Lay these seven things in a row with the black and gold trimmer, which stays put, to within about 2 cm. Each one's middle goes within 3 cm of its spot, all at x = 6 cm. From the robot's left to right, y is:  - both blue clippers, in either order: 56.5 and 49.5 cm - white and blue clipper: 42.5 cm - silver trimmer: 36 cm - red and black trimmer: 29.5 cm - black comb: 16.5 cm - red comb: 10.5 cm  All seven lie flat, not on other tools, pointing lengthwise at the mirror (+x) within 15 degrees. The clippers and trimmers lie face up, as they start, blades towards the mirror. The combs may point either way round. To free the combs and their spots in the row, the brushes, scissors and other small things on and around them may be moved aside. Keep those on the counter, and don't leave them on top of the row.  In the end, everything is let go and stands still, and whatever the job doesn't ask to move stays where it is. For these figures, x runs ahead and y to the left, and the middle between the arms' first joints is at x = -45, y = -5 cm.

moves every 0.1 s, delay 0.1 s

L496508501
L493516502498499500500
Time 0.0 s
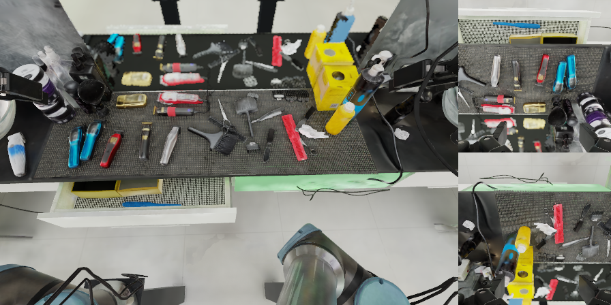C561 R591584337499587550400501497088 L407587327497588547400499496088

L484536505495498499485
L476555507492497499485
L467575510488496498471
L461589511485495498471
L456599512482494497465
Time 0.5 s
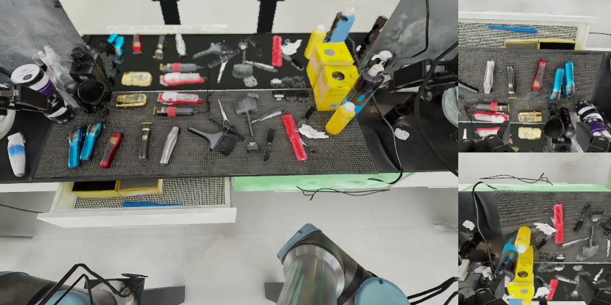C561 R591584337499587550400501497088 L402598329497591542400500493077

L454604512480493497473
L452607512478492497479
L452608511477492496487
L452608511477492496493
L452608511478493496500
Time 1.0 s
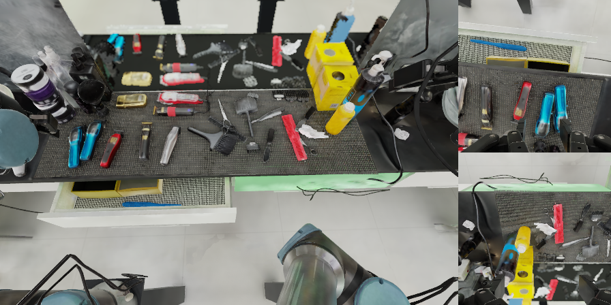C561 R591584337499587550400501497088 L387632333497598519401500485046

L455601510481494497500
L459593509484495498500
L467575508489496498500
L475558506492497499500
L483538505495498499500
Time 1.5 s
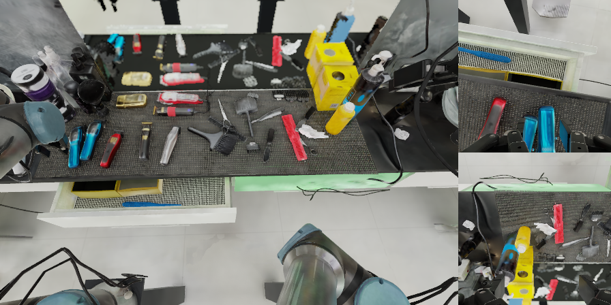C561 R591584337499587550400501497088 L374659336500600502402500480046

L490523503
L495512502
L497506502
L499502501
hold
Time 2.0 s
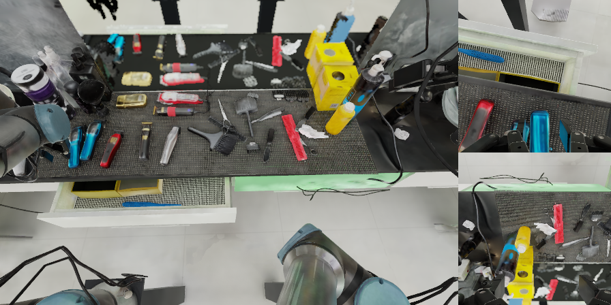C561 R591584337499587550400501497088 L372665336500600499402500479046

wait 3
L500507502
L500514502
L501530503
L501544502
L501550501
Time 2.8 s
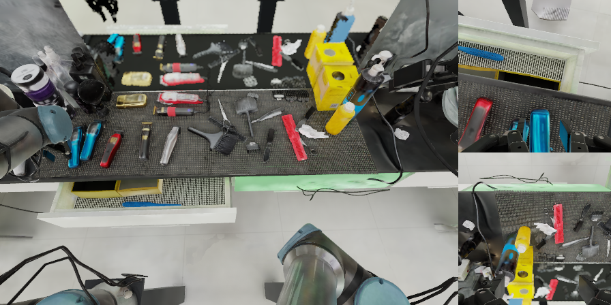C561 R591584337499587550400501497088 L372669337500600500402500479046

L501551501
L501544500
L501537499
L501528498
L501522498
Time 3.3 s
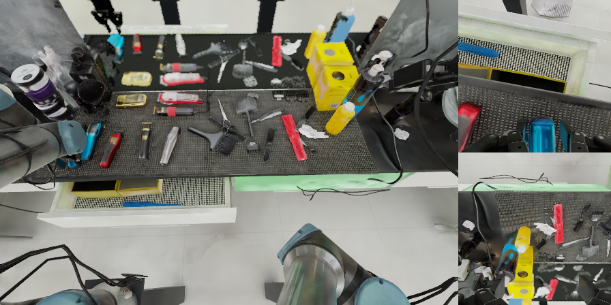C561 R591584337499587550400501497088 L372682338500600500402500479046

L501515498
L501511498
L501507498500499500460
L501505498500498500460
L501503498500498500460
